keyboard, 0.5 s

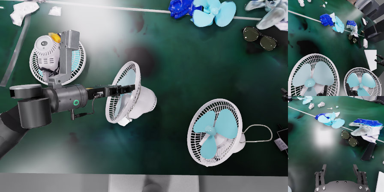R 424 690 218, -29 57 77, 93 -1 36, 70. L -83 645 210, 65 68 34, 76 -61 -24, 49. Camera 851, -4 96 28, 100 4 0

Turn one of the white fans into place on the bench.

L> d6 f5 w1 q1 j2 x1
